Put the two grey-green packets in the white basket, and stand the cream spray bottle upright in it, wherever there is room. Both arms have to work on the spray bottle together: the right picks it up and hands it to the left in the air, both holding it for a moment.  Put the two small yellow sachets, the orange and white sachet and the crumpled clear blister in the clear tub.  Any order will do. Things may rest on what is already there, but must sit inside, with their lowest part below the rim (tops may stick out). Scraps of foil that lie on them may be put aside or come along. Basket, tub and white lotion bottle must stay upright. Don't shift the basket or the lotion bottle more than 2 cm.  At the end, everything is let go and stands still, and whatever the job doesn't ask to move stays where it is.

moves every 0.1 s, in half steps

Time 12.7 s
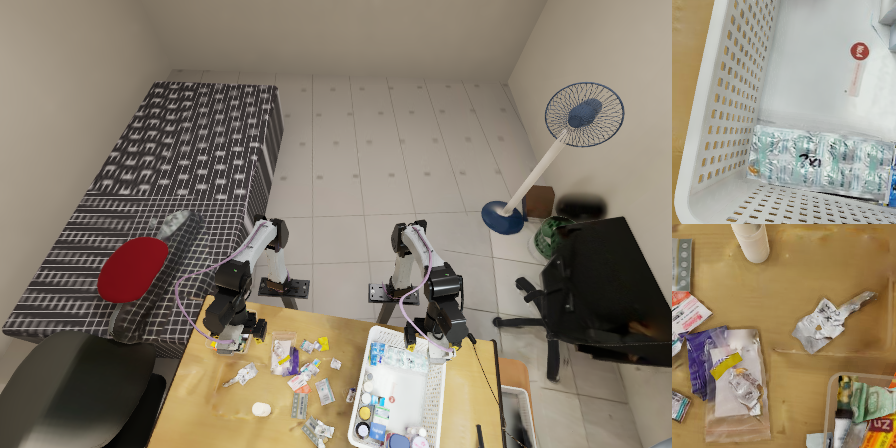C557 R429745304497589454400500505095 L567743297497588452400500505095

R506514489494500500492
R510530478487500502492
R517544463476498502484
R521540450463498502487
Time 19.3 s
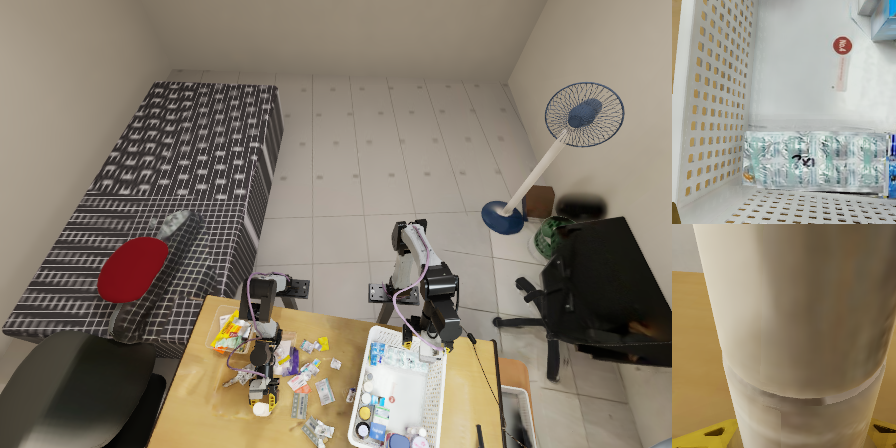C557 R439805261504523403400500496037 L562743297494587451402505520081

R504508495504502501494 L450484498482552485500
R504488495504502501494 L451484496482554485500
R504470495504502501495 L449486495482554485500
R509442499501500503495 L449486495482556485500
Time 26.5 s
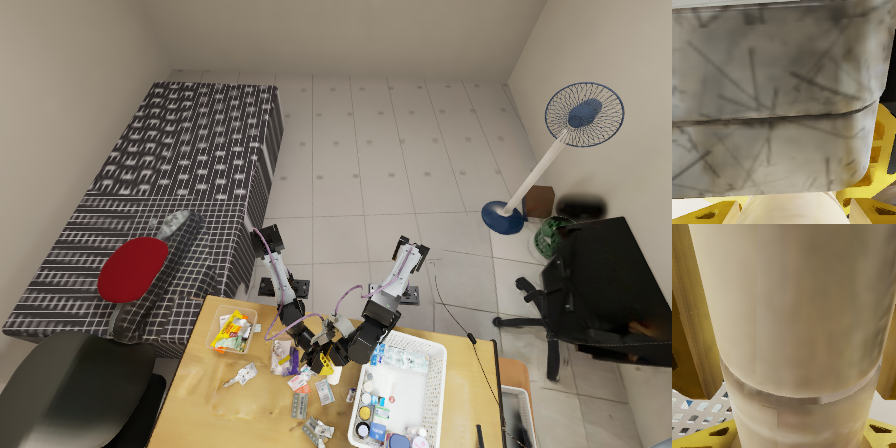C557 R500754286574493433442442443036 L500748293446580475560558555037

L503506499500496500494
L504506501503496499494
L504506501503496499495
L502506501503496499495
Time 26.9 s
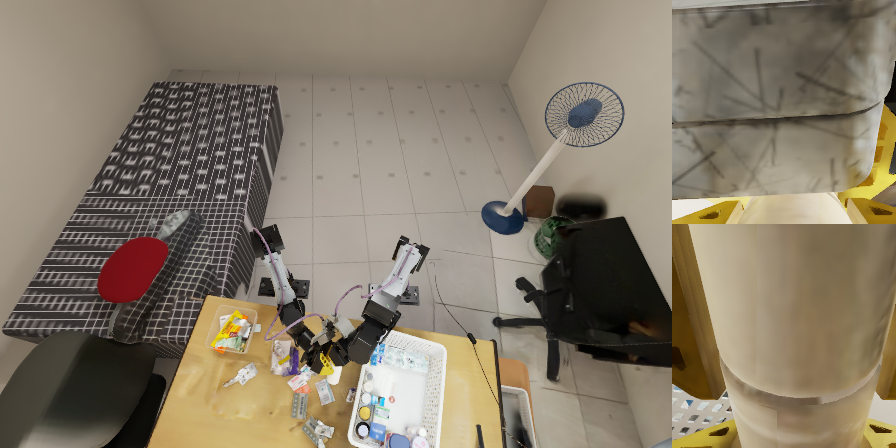C557 R500754286574493433442442443036 L500748293446580475560558555036

L504506501503496499507
R500498500502500501540 L504506501503496499504
R500498500500500500540 L502506501
R500504500502500501540 L502506501
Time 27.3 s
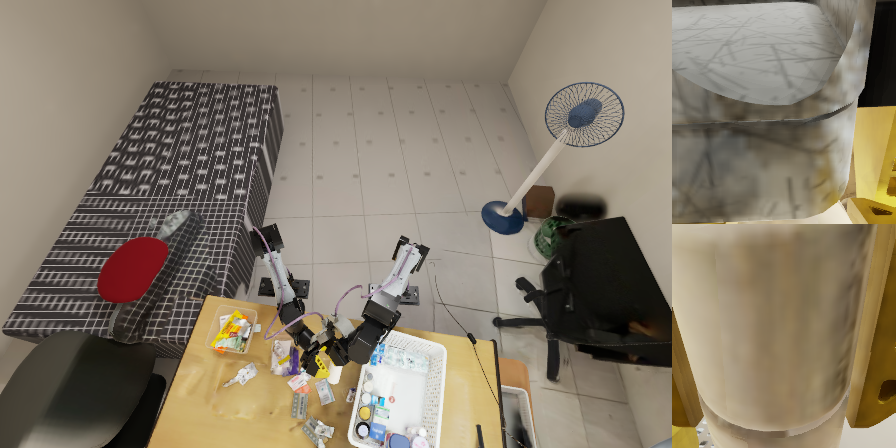C557 R500751286574490433441441444078 L500748293446580475560557556036

R501518498506500502519 L503504499
R501522498508500503510 L503506499
R501522498508500503500 L503504499
R501522498508500503500 L503504499
R501522498508500503500 L503504499
R485530506508500503500 L506488508500496500500
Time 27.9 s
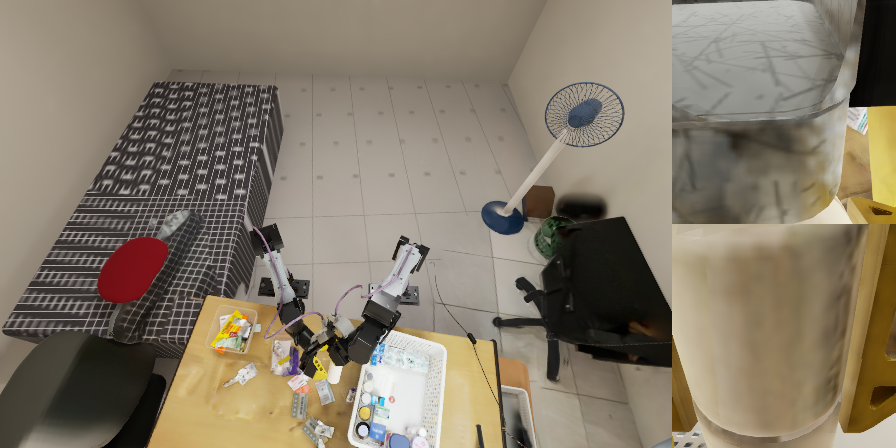C557 R500751286574490433441441445092 L500748293446581475560557556036

R470538513508500503500 L511472516501492503500
R454556516513500504500 L525452515503480509500
R444566517519502506500 L535428508502468518500
R454570499530502512500 L541420497502458524500
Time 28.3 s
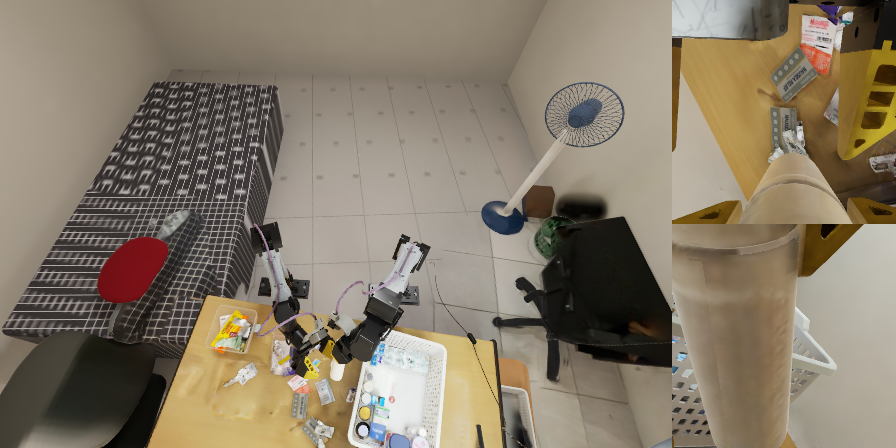C557 R493755286571493430440442445092 L502746295447581476556555561036

R465576486543502517500 L544420487503452528500
R478584471552502520500 L542428482506450532500
R485584463556502523500 L537436479508450532500
R486588461557502524500 L535436476508452532500
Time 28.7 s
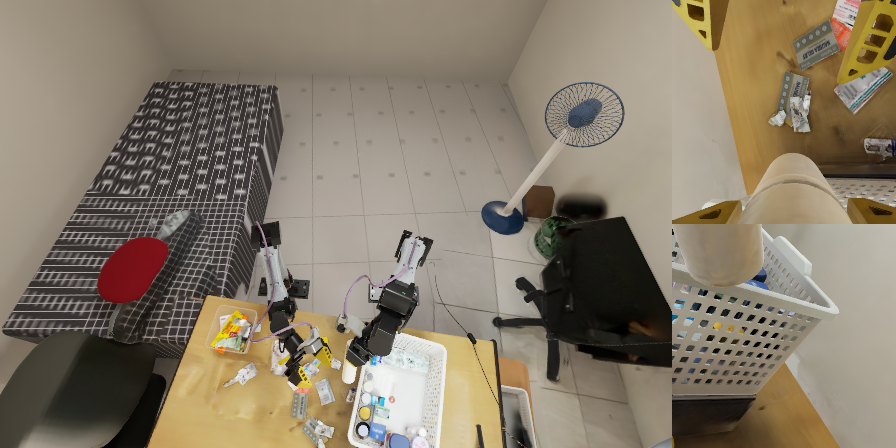C557 R488760281568511428442448437092 L510738291446577465530557577036

R483604463563504525500 L534434475506452534500
R478612465567506527500 L534436475502450532500
R474610470567506527500 L535440476502450532500
R469606473565508526500 L538446475498448531500
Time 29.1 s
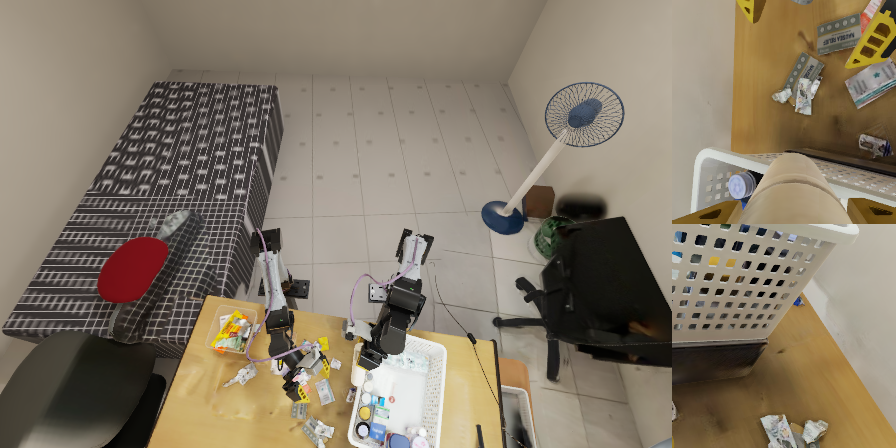C557 R486767274564533431445457429092 L515734289447574458508553584036

R463604477565510526500 L542454468499446529500
R461604483565510526500 L545468467498444525500
R458600486565508526500 L548484465500442519500
R454596491566508524500 L552506465501442515500
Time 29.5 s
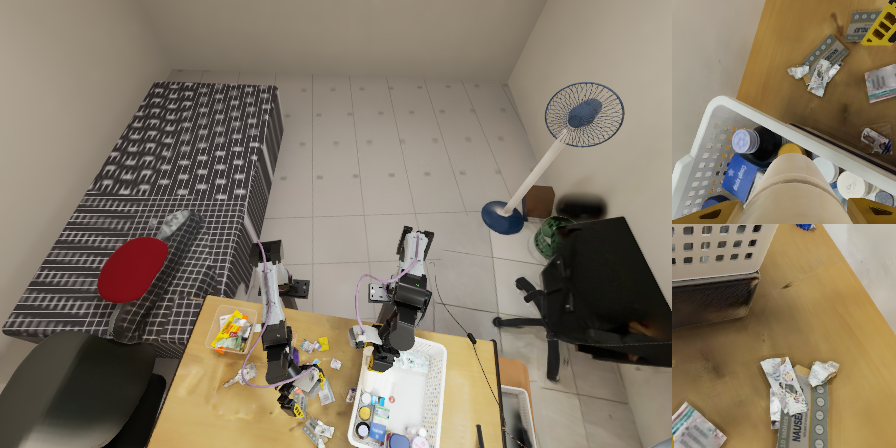C557 R481775266556555438445469423092 L521732286452571449481549585036

R453594497566508524500 L556514464500440513500
R450592504566508524500 L560526465499438510500
R449590508568508525500 L561530463496438507500
R454596506568508525500 L561532463494438504500
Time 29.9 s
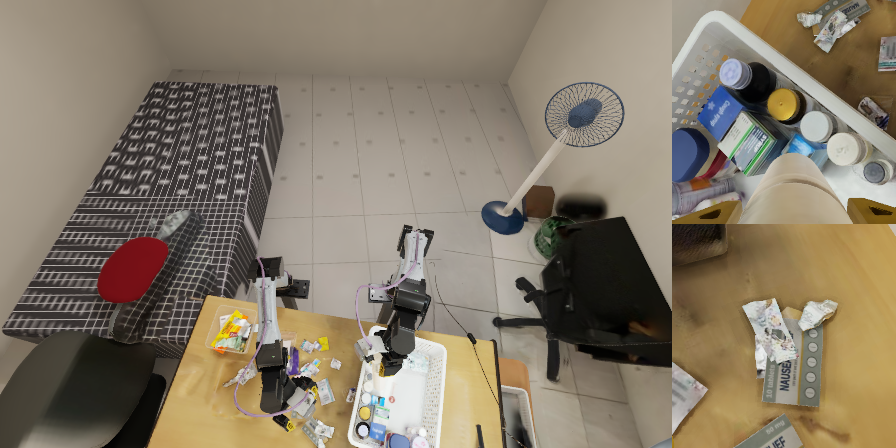C557 R474782259544576452442483420092 L529743284467576444456540580036

R459600503568508525500 L564532460493438502500
R482606504559506520500 L565532458494438504500
R501610504552504515500 L565532457494438504500
R513596513539502509500 L564532454497438509500
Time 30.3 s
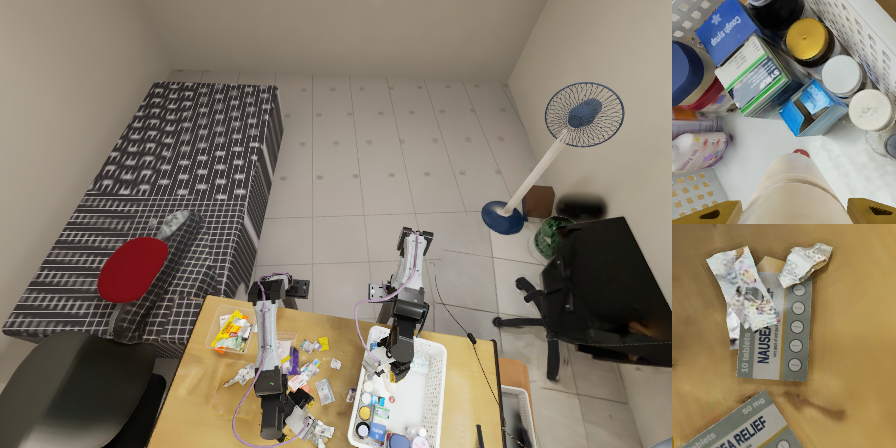C557 R471792253535588467440494420092 L537753281483580442436536568036

R517576512530500506500 L561534449501440511500
R518554521522500503500 L558538441505444516500
R513538519518500502500 L553544438509448522500
R506534521516500501500 L546540438512454527500
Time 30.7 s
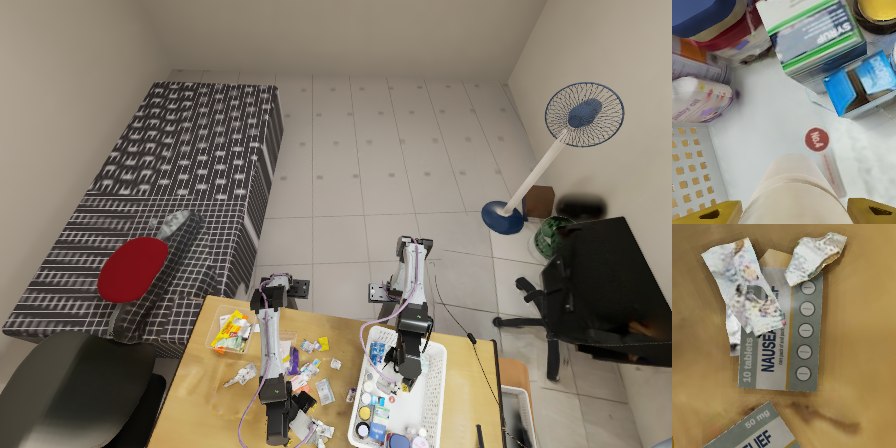C557 R472796252533589470440496420092 L546762275492585448418525552036

R504534520517500499500 L539530435513460532500
R503538522517500499500 L528520436509466535500
R503538522517500499500 L519516443506472534500
R503538522517498499500 L510508463502482526500
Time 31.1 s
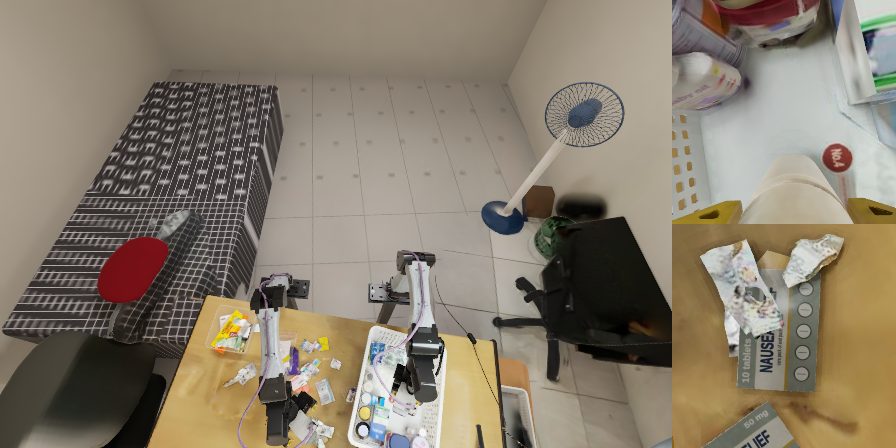C557 R472796252533589470440496420092 L551770267488589456408507539036

R503538522517498499500 L503508472498486518500
R503538522517498499500 L501506473496490513500
R503538522517498499500 L503500473492492510500
R503538522517498499500 L506506475494494506500
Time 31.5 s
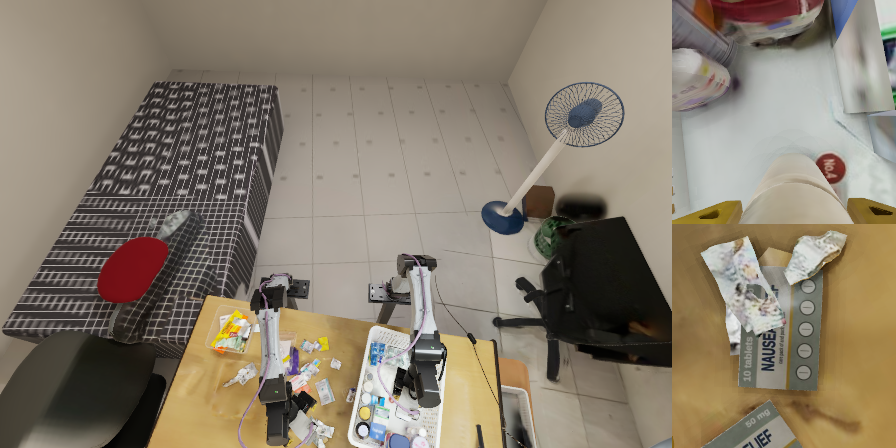C557 R472797253533590472440497420092 L551773266484589458407500536036

R504534520515498501500 L507510479492494504500
R505522516511498499500 L506514481492494504500
R505508510 L506516483494494504500
R506502506 L506514483495496503500
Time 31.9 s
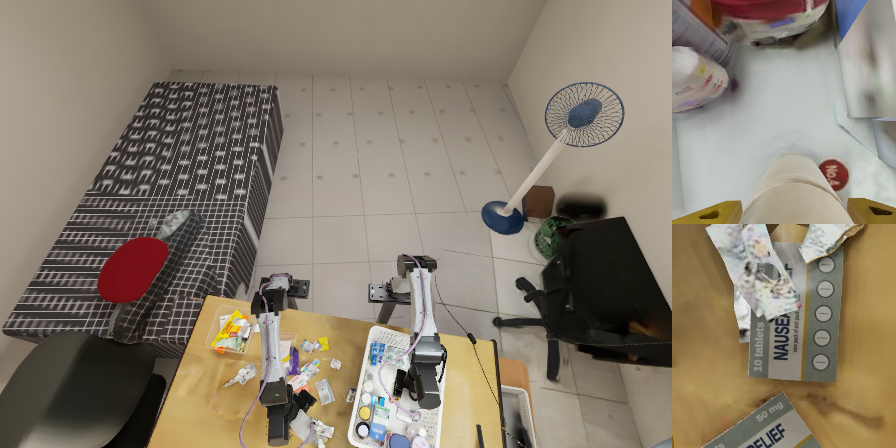C557 R472800254532592476440501420092 L551775265483589458406499535036

R505500504 L506514483493496502500
R505500504 L505518485493496502500
R505500504 L506516487494496500500
R506502502 L506510487494496500500
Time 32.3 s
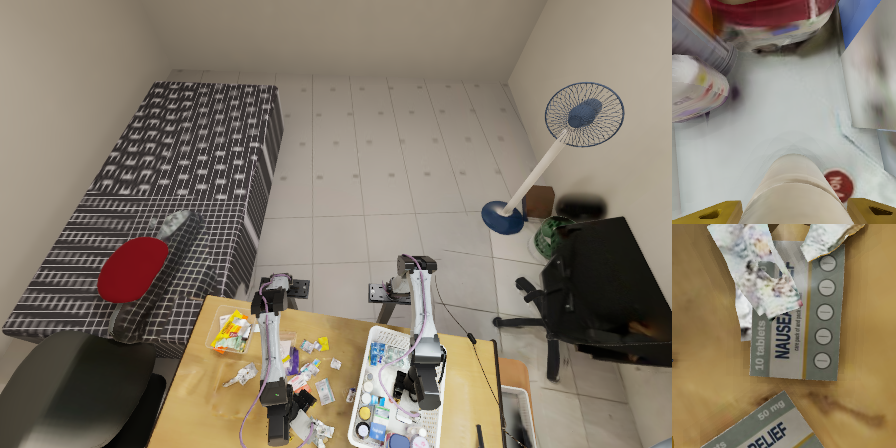C557 R472800255532592477440501420092 L551776264483588456406499535036

R506502502 L507510492
R506502502 L506510494
R506500502 L508510496
R506500502 L508510496
R506500502 L507510498
R506502502 L507510498
R505502504 L507510498
R506500502 L507508498
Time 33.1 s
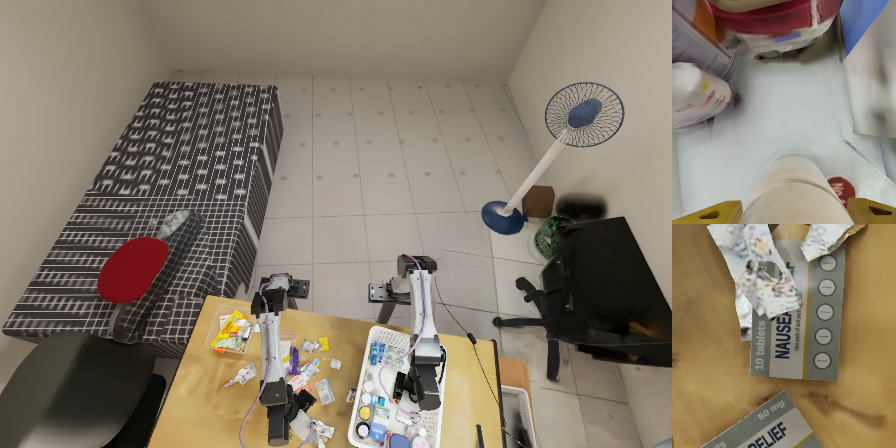C557 R472800255532592477440501420092 L551776263483587455406499535036

R505500504 L507510498
R505502504 L506510500
R506500502 L508510501
R506500502 L508510501
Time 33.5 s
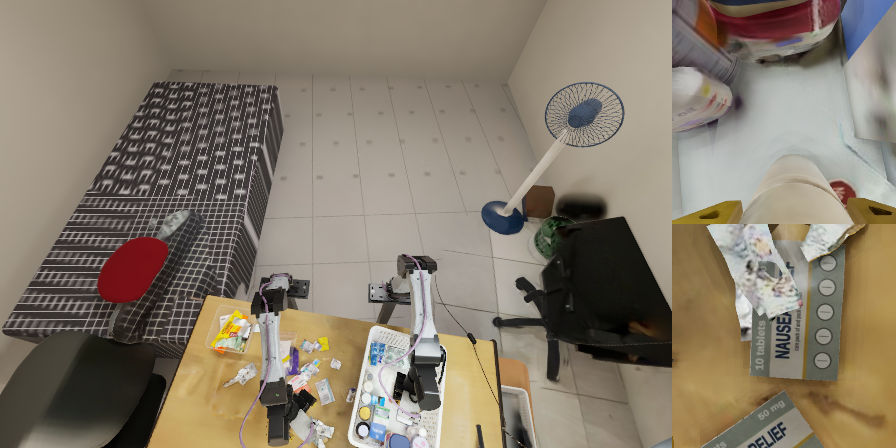C557 R472800255532592477440501420092 L551776263482587454406499534036

R506502502 L508510503
R511516497501498498495 L508508503503496499520
R517532493499498497495 L508508503503496499520
R526554486499498497495 L511490510501498498513
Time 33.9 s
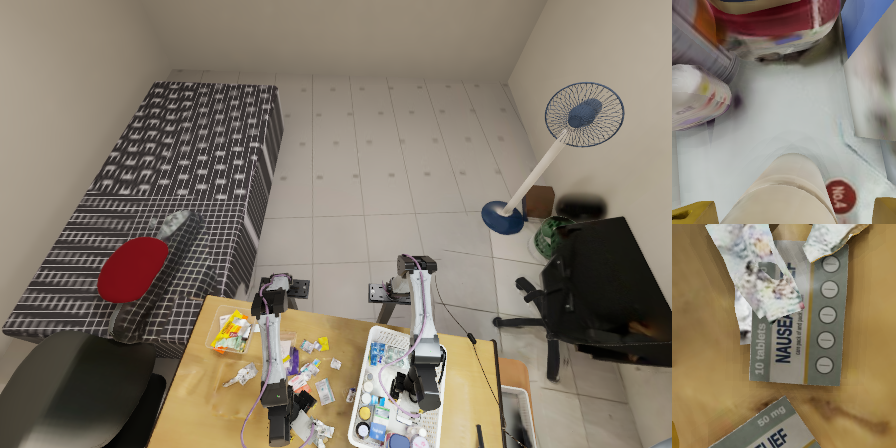C557 R473802254532592477440501420088 L551777263482587454406499534054

R532568481499498497495 L514472520
R525568487499498496495 L518448534501496498500
R517560493501500498495 L519422544
R508544496499500497495 L512400553496492499500
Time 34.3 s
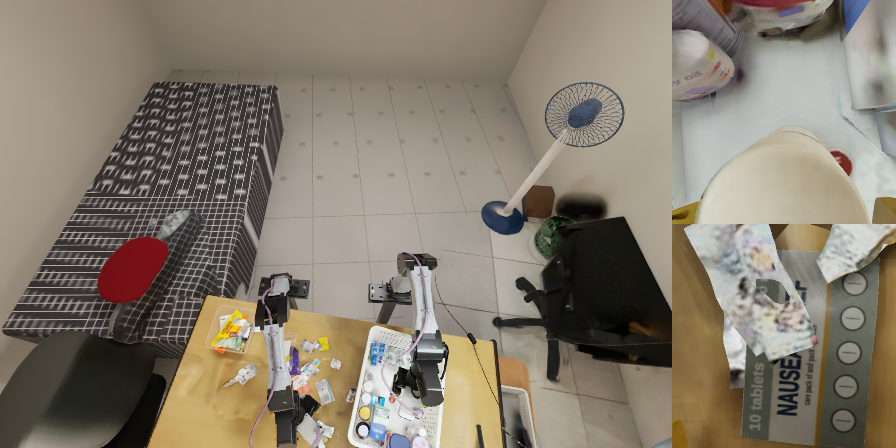C557 R476812252533592478441502419081 L552773267483588456406498533054

R506534494497502497495 L507398561494488498500
R504534499497500497495 L499414573499482497500
R503540505499500497495 L494430580503474497500
R502536507501500498495 L487440582506468496500
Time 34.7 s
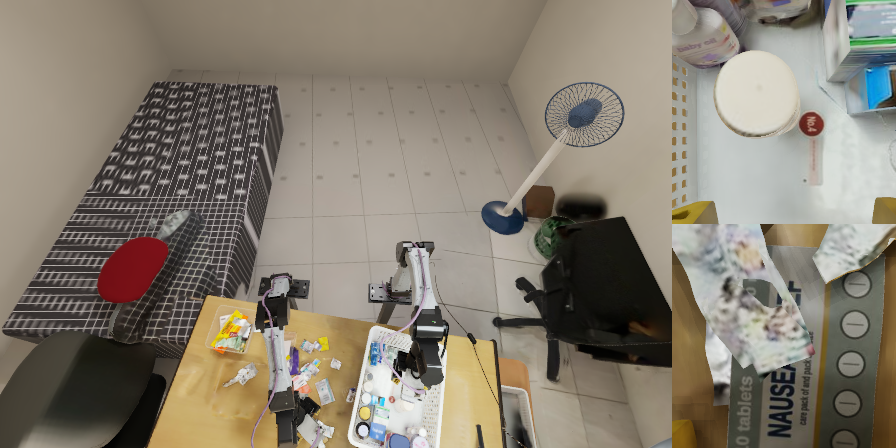C557 R476815252534591477441501419075 L551760277486588454403499526054

R503528505501500498495 L487442582506464496500
R500528506502500501495 L491444583506460496500
R499528508502500501495 L495444585504456495500
R497528509502502501495 L498444588504454495500
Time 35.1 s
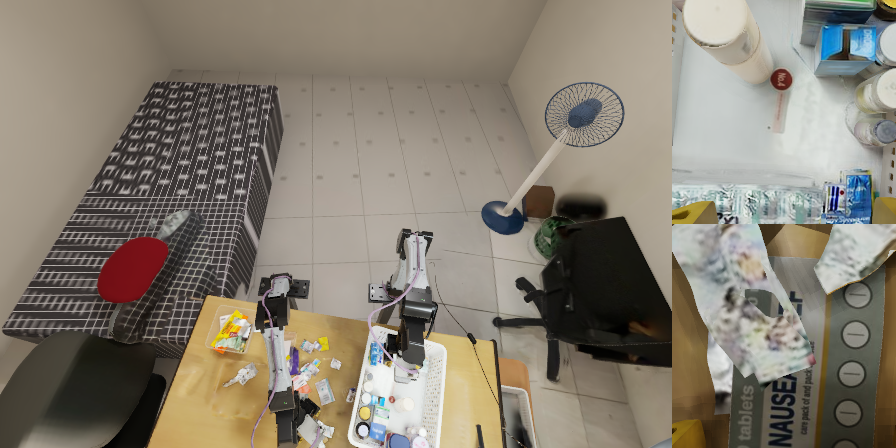C557 R477815251535590476441501419068 L545753289493589455401498513054

R497528509503502503495 L504446590504452495500
R496528511503502503495 L527452589504452495500
R494528513505502504495 L546460589504450495500
R494528513505502504495 L573476579504456495500
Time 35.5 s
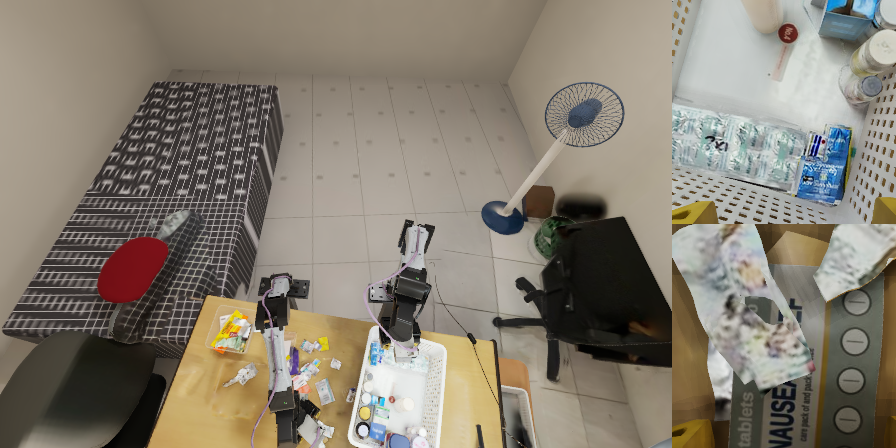C557 R477815251536590475441501419062 L545747299500590456400498497054

R494528513504502506495 L589486568502464494500
R494526513504502506495 L599498550502474494500
R494526513504502506495 L600512540504482493500
R492526512504502506495 L591520531506494494500
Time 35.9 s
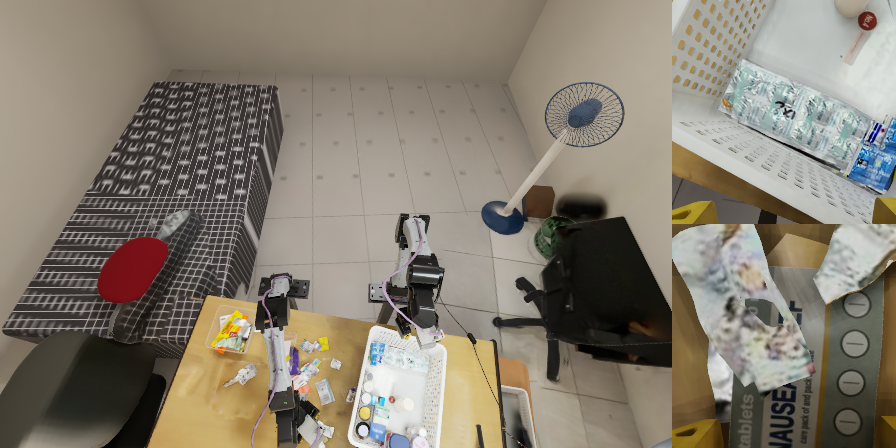C557 R478815251537590475441501419056 L559745308508590456403498477054

R492526512504502506495 L582522526506500496500
R491526514504502506495 L577518522503506497500
R491526514504502506495 L570512517499508497500
R491526514506502506495 L548506508497512497500
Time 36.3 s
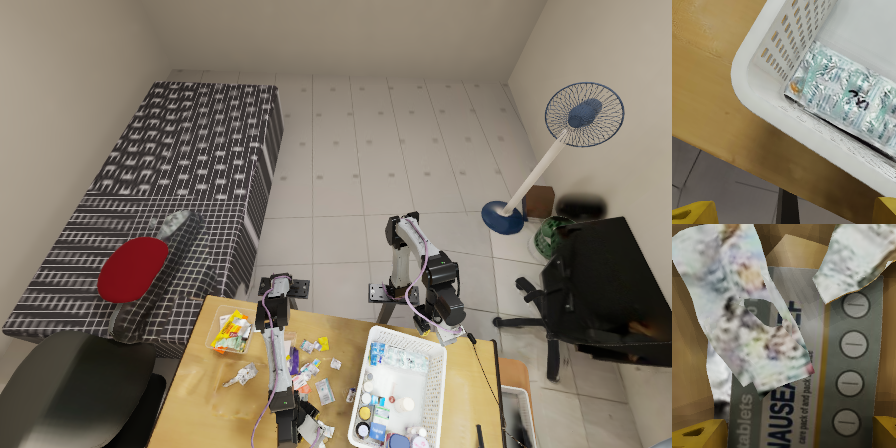C557 R478815251537590475441501419051 L576750313511592462405499469054

R491526514506502506495 L537504504497512497500
R491526514506502506509 L533502503497512497500
R491526514504502506500 L535504503497508497500
R491526514506502506500 L533504503497506497500
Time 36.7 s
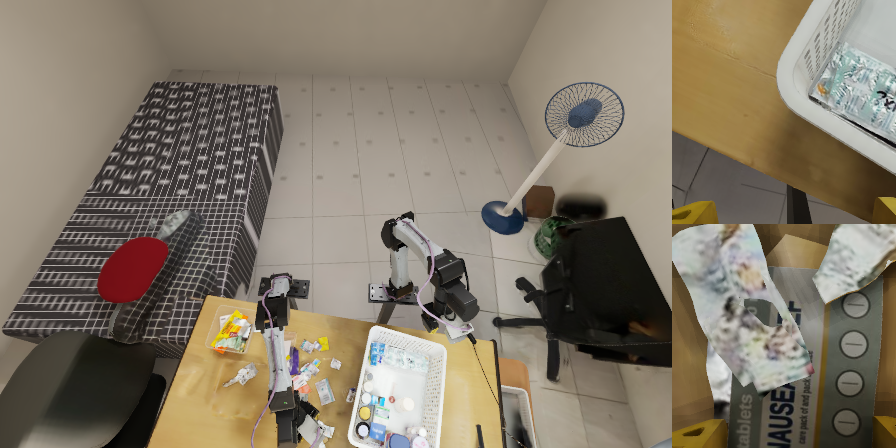C557 R478815251537590475441501419051 L581750314511591461405498470054

R491524514506502506500 L526506498499508497500
R492524512504502506500 L516504497499508497500
R492522512504502506500 L514504496499506497500
R492518510506502506500 L515502499
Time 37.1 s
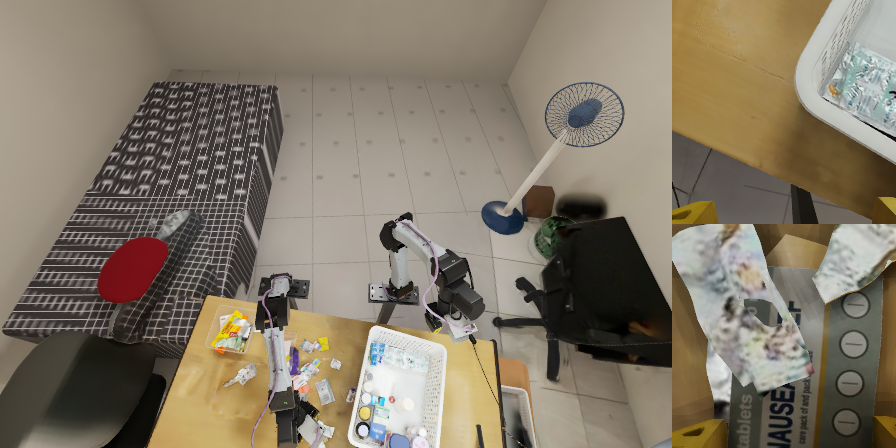C557 R478815251537590475441501419051 L584751314510591461404498471054

R492516510506502506500 L519504500
R493512508506502506500 L522504499
R493510508504502506500 L518504498
R494510506504502506500 L513502498
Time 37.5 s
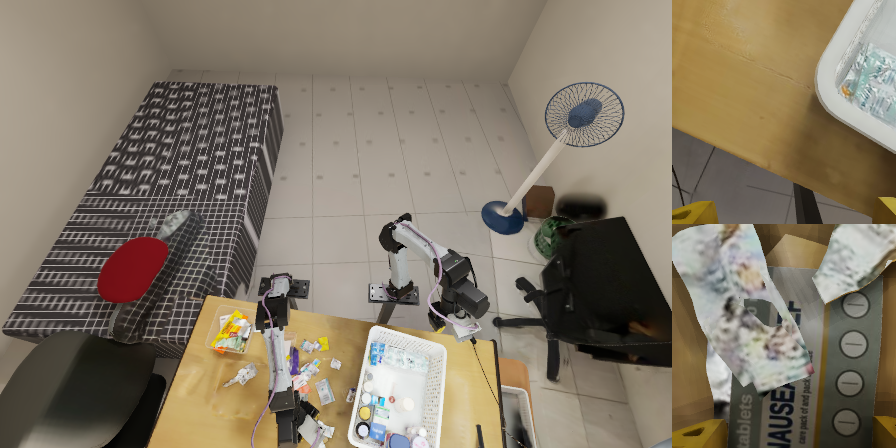C557 R478815251536590475441501419051 L586751315510591461404498471054

R493510508504502506500 L508502496
R493512508504502506500 L505500497
R493510508504502506500 L503502497
R493510508504502506500 L505502497
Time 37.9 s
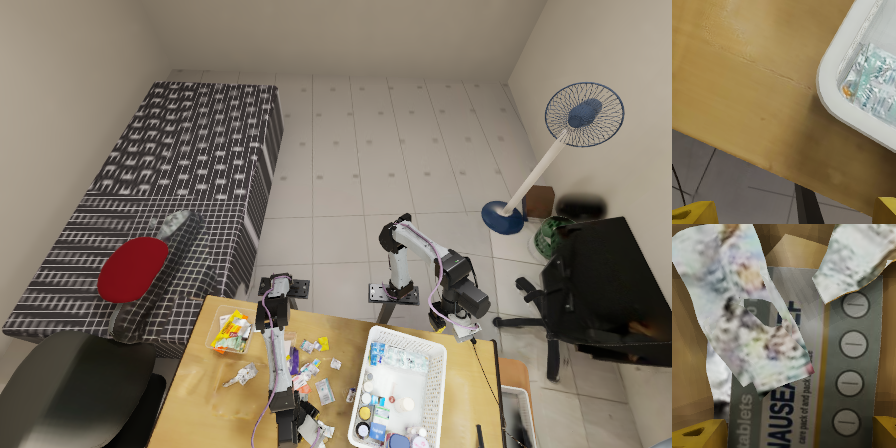C557 R478815251536590475441501419051 L587751315510591461404498472054

R493510508504500506500 L505502497
R493510508504502506500 L505500497
R493510508504502506500 L505500497
R494510506504502506500 L505500497
R493510508504500506500 L505500497
R493510508504500506500 L505500497
R494510506504502506500 L503500497
R494510506504502506500
R494510506504502506500
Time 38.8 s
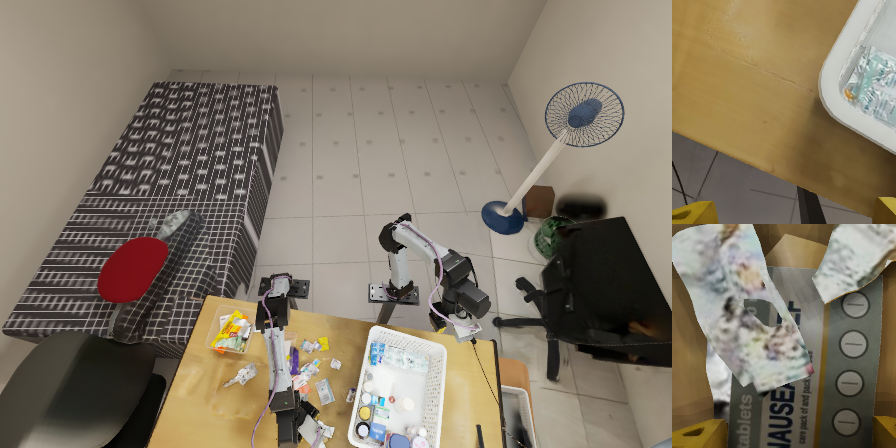C557 R478815251536590475441501419051 L587751314510591460404499473054

R494510506
R494510506
R491490508
R489470509
R489442513501500503500
R490416516500498500500
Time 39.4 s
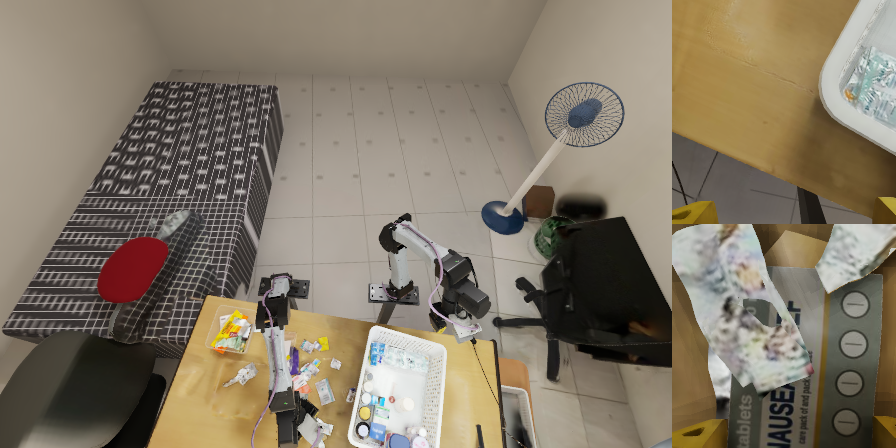C557 R476814253533592480441504419051 L587751314510591460404499473054

R499394523494494500500
R507374530487488500500
R517364537483484501500
R525368544481480500500
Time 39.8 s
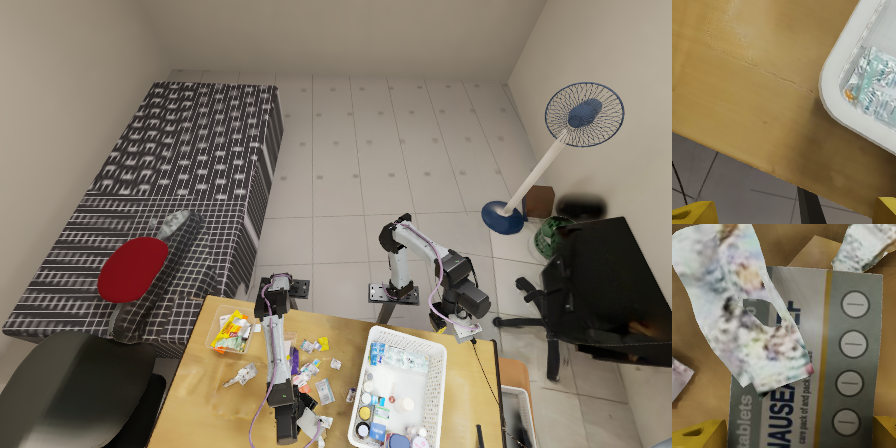C557 R477802258532593480444502417051 L587751314510591460404499473054

R531382553483478501500
R529396558487478502500
R525404563489478503500
R523406563489478503500
